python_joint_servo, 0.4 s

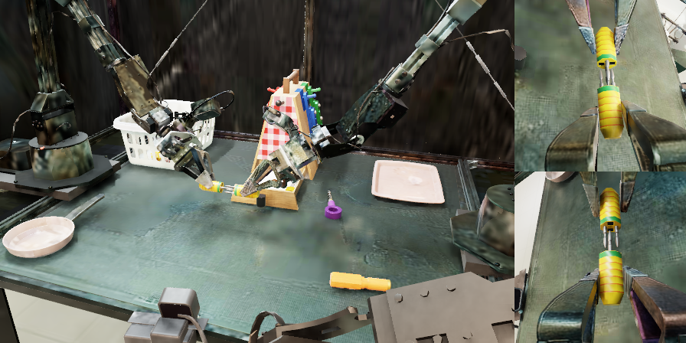R joints -1 13 43 -43 -30 62, -60 -10 86, -32 80 -50, 86 2 -51, 19. L joints 0 3 55 37 -29 -56, -58 73 88, -30 -81 -51, -87 0 50, 19. Camera -727 -251 432, 87 29 -40, 32 -95 0
right.servo_j([-0.025, 0.224, 0.744, -0.744, -0.529, 1.079])
right.gripper.move(0.019)
left.servo_j([0.005, 0.046, 0.966, 0.653, -0.504, -0.985])
left.gripper.move(0.019)

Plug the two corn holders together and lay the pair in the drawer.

right.servo_j([-0.029, 0.225, 0.742, -0.742, -0.528, 1.077])
right.gripper.move(0.000)
left.gripper.move(0.000)
